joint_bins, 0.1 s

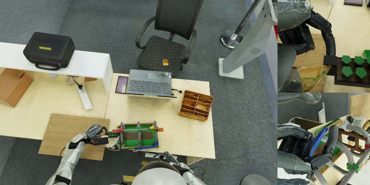R joints -6 -29 45 -98 1 -1 -21, 214 -60 167, -21 97 -15, 94 25 25, 38, tips 26 106 128, 18 150 137, 2 107 74, -19 110 78, -39 109 74. L joints -21 31 -22 -76 -30 -18 -19, 386 262 81, -6 -55 -84, -99 11 0, 13, tips 56 -118 110, 56 -139 128, 28 -105 68, 7 -114 72, -12 -119 68. Camera 74 43 1320, 46 1 -89, 5 -100 1

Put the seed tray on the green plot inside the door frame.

128 128 128 128 128 128 128 112 128 128 128 128 128 128 128 128 128 128 128 128 128 128 128 128 127 128 128 128 128 129 0 128 128 128 128 128 128 128 128 128 128 128 128 128 128 128
